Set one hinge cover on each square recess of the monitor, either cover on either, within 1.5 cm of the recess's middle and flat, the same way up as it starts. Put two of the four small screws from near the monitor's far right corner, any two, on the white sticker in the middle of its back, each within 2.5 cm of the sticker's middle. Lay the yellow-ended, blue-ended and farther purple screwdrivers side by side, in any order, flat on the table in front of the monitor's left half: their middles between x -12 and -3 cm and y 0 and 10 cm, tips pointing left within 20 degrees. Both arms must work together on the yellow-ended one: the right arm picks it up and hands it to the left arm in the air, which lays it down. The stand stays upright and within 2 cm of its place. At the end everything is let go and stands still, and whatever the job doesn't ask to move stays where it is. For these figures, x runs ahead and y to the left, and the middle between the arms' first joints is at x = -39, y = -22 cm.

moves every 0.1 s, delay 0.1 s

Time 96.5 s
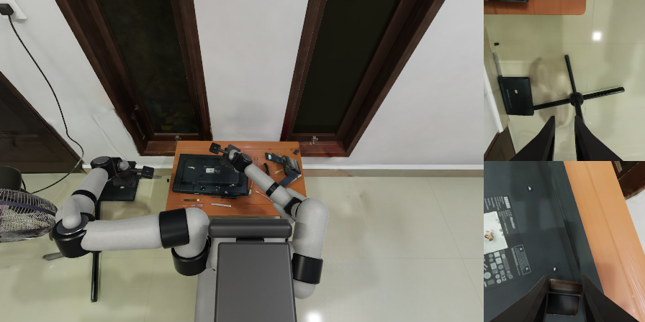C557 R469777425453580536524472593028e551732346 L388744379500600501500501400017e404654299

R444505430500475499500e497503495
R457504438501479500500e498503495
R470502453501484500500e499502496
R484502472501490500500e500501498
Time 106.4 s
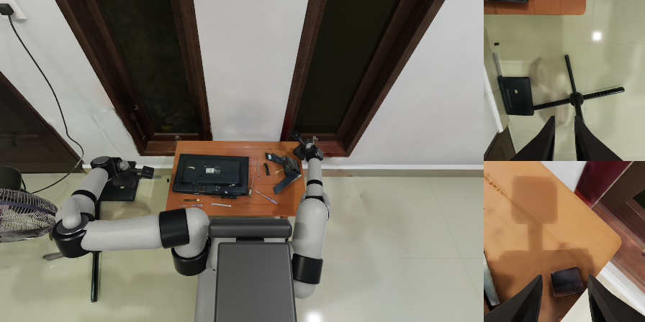C557 R573793456471581550574485566040e566727347 L388744379500600501500501400017e404654299

R501502502
R501502502
R501502502
R501502502
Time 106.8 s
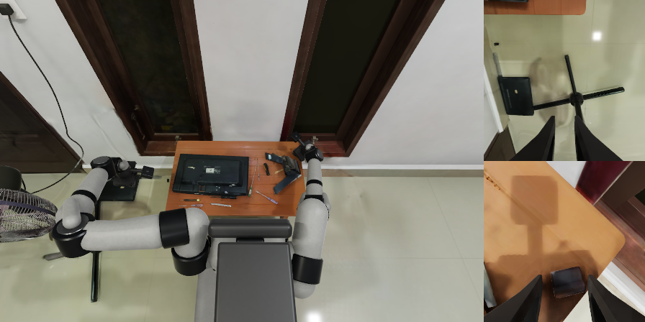C557 R573795456471581551574485566040e566726348 L388744379500600501500501400017e404654299

R501502502
R500501502
hold
hold
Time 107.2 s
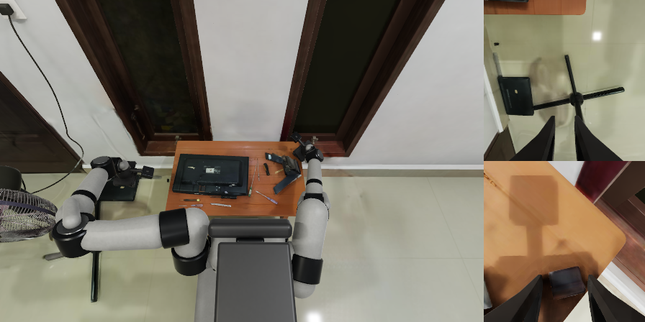C557 R573795457472581551574485566040e565725349 L388744379500600501500501400017e404654299

hold
hold
R501500500500499500495
R500500500500499500495
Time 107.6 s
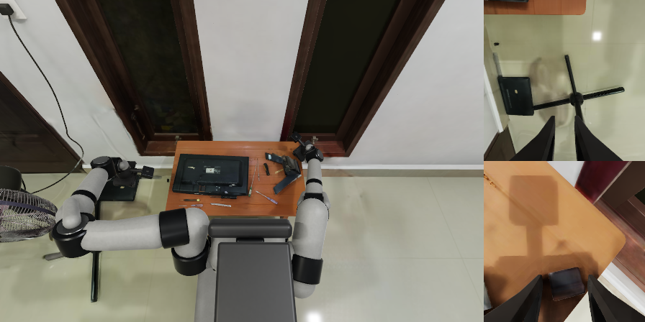C557 R573795457471581551574485566038e565725349 L388744379500600501500501400017e404654299

R501500500500500500490
R501500500500500500490
R500500500500500500490
R500500500500500500490
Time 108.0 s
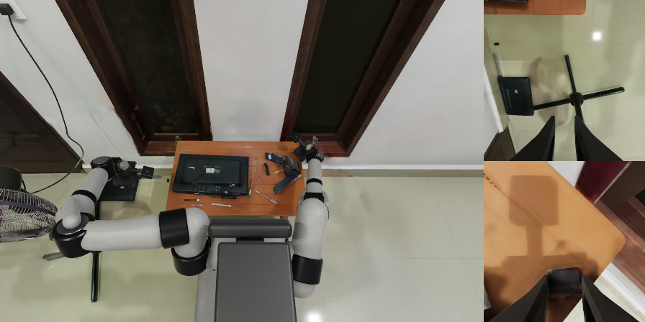C557 R573795457471581551573485566028e565725349 L388744379500600501500501400017e404654299

R500500500500500500495
R500500500500500500495
R500500500500500500495
R500500500500500500505
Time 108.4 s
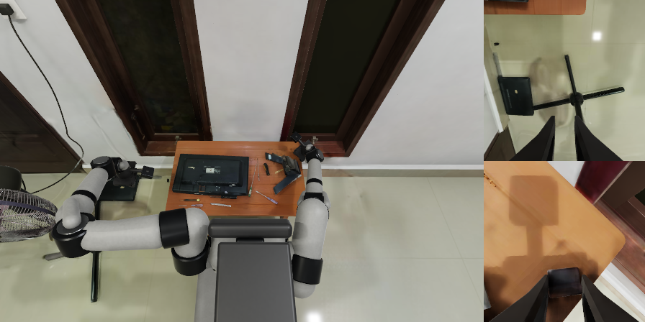C557 R573795457471581551573485566028e566726349 L388744379500600501500501400017e404654299

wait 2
R498489500
R496477500
R487467499502492500500
R485466497503485500500
R480469496503482499500
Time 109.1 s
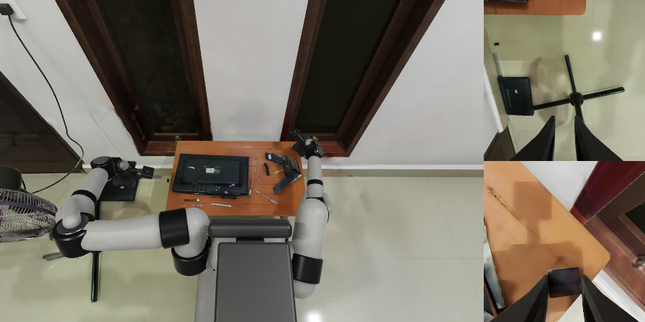C557 R569782458468579552567480572028e568728346 L388744379500600501500501400017e404654299

R475470498504481499500
R482482499502488500500
R493495498500496501500
R498500497
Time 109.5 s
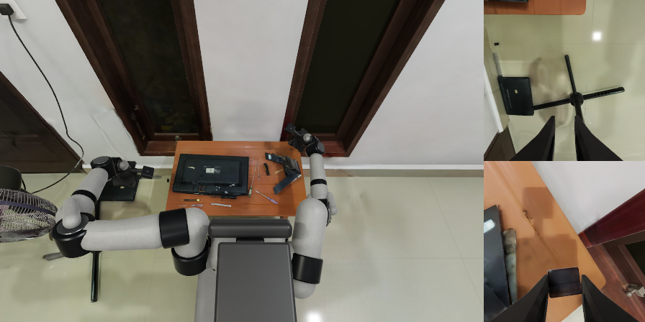C557 R564775458461578549554476581028e571728344 L388744379500600501500501400017e404654299

R497499498
R497498498
R497499498
R497499498
R497500498
R497500498
R498500498
R497500498
R497500498
R497500498
R497500498
R497500498
R497500498
R498500498
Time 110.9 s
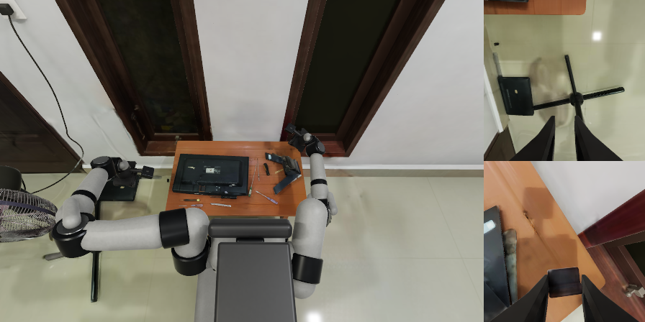C557 R563775458460578549554477581028e571728344 L388744379500600501500501400017e404654299

hold
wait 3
R490499499500496499500e499500501
R464498498501487498500e496499503
R429495495503474496500e491498506
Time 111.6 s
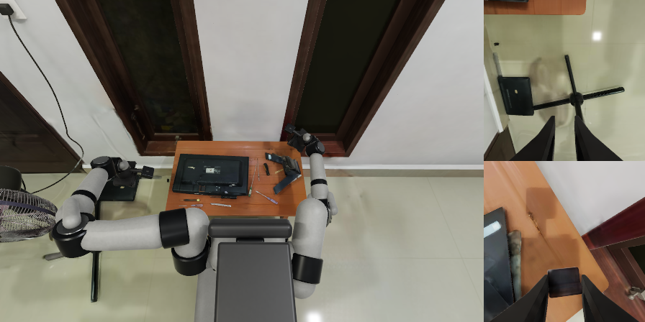C557 R558776457457579545548477585028e570728345 L388744379500600501500501400017e404654299

R400492485504462494500e487497509
R381488472506453492500e483495511
R378490454507447490500e481494511
R386496436507445488500e481494510
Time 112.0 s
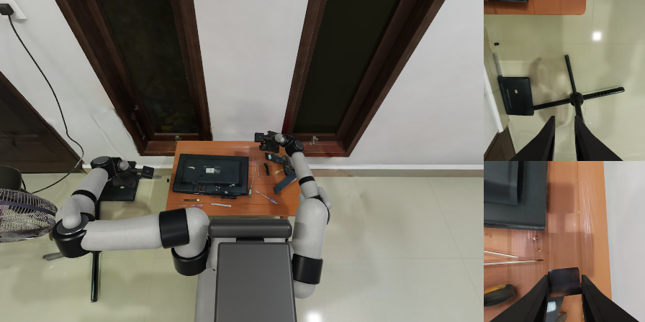C557 R512775443445582516483470594028e565726347 L388744379500600501500501400017e404654299

R401501424507444487500e481493509
R422504420508446486500e481493509
R445506425509452487500e484493507
R463506436508459488500e487494506
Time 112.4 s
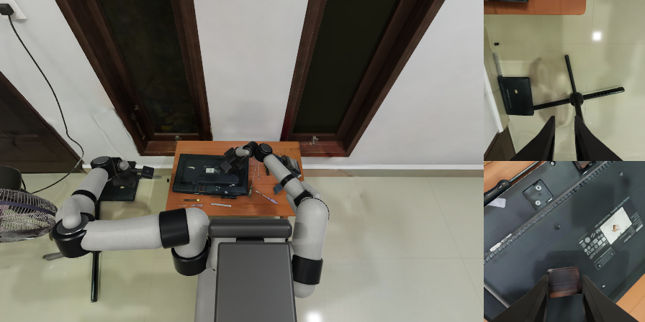C557 R477777409461591485418472550028e558724350 L388744379500600501500501400017e404654299

R479505454507469490500e489494505
R491503476505482494500e493496503
R498499494503493498500e497498502
R500499502
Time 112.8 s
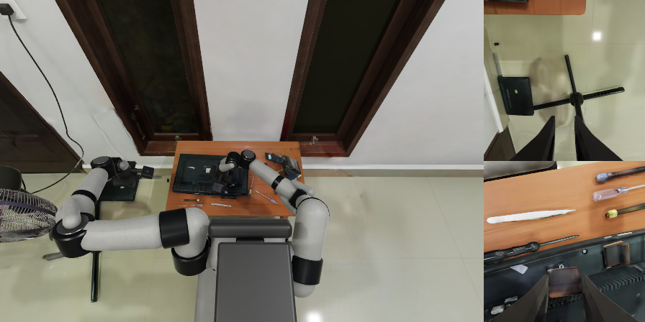C557 R471779395474594480405478522028e555723351 L388744379500600501500501400017e404654299

R500499503
R501499503
R502500503
R501500503
R501499503
R501500503
R501500503
R501500503
R502500503
R502500503
R501499502
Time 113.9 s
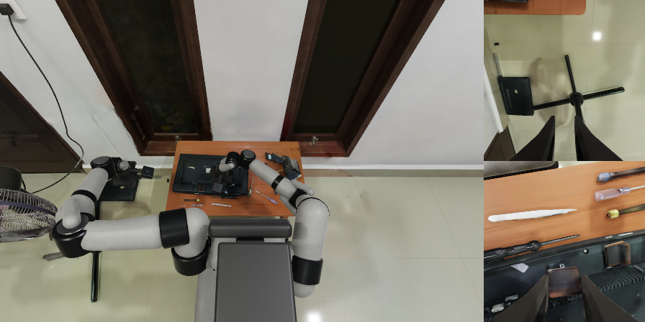C557 R471779395474595481405478521028e555723351 L388744379500600501500501400017e404654299

R500499502
R500499502
R501500502
R501500502
R501500502
R501500502
R501500502
R501500502
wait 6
R501500502
R501500503
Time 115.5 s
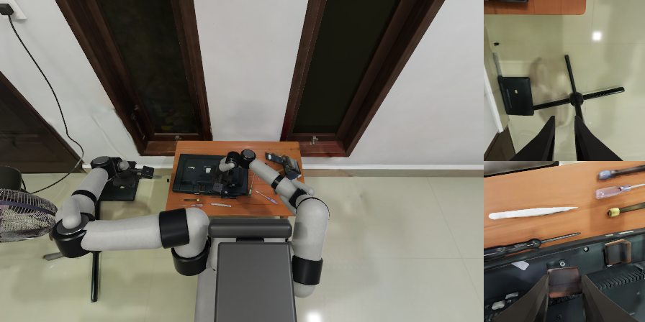C557 R471779396475595481405478520028e555722352 L388744379500600501500501400017e404654299

R502506504e500489506
R501513502e498488507
R499511501
R498511500
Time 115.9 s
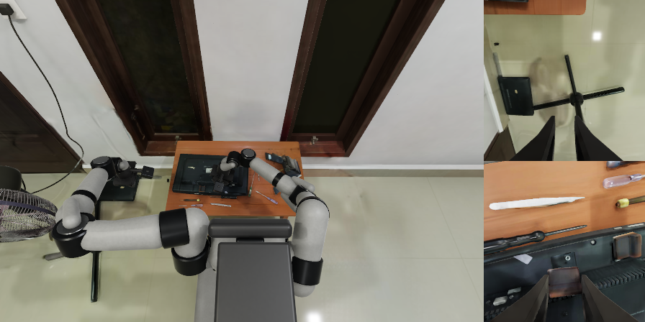C557 R474783398476595482404480521028e555720353 L388744379500600501500501400017e404654299

R497514499
R497512500
R497510498e496497502
R497506498e497496502
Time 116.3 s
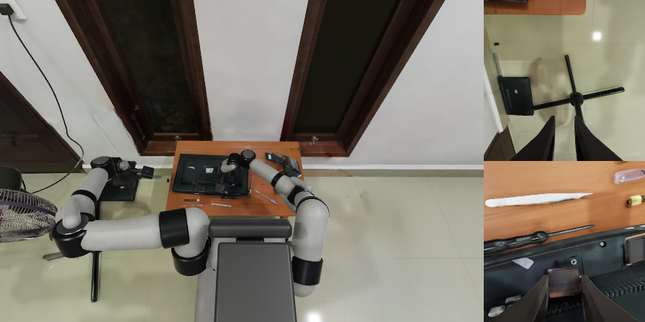C557 R473787398476595482404480521028e553720354 L388744379500600501500501400017e404654299

R498504499
R497503500
R497502499499500501514
R497501499500500501507
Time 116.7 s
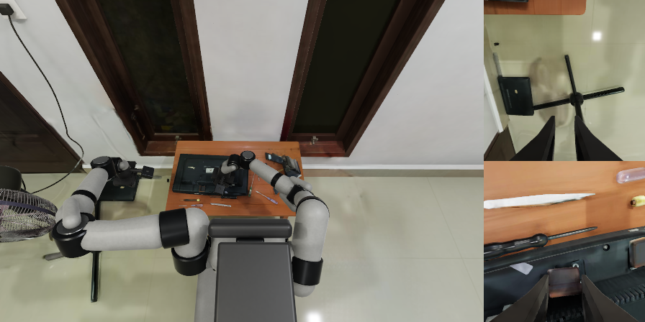C557 R473788398476595481404480521032e553719354 L388744379500600501500501400017e404654299

R497501498
R498500499
R498500499
R497500499
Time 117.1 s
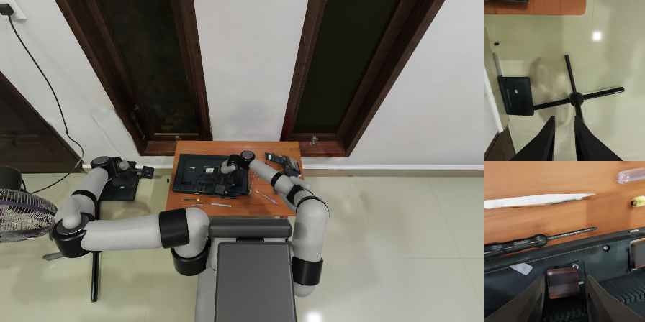C557 R473788398476595482404480520035e554719354 L388744379500600501500501400017e404654299

R496500499
R498490498
R500482497
R506470494
R515466491
R522462489499501499535e534475500
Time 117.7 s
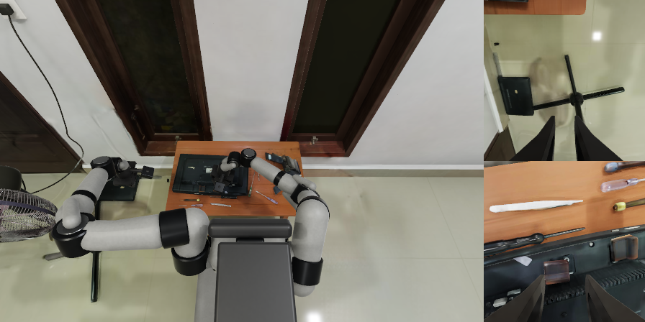C557 R474776396474595482405478520035e560715354 L388744379500600501500501400017e404654299

R527462488499501499535e536468500
R530462489500501499522
R531463489
R530467488
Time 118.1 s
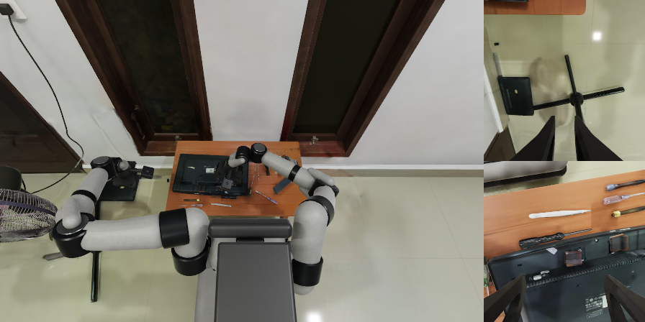C557 R485761390475595482404478519069e573705353 L388744379500600501500501400017e404654299

R529469489e529464491
R518482494e517473495
R506494499
R497501497
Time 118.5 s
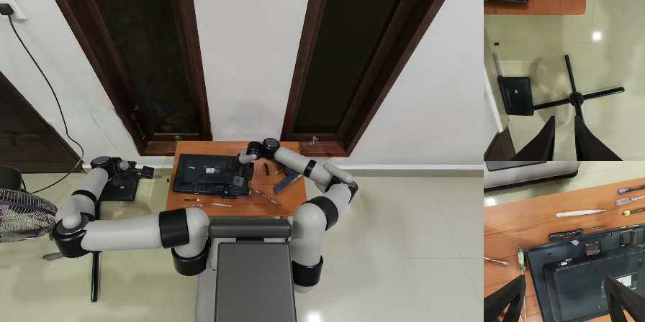C557 R494752389477596483404480520069e581696350 L388744379500600501500501400017e404654299

R497502497
R497502497
R497501497
R497501497
R497501497
R496501497
R496501497
R498501498
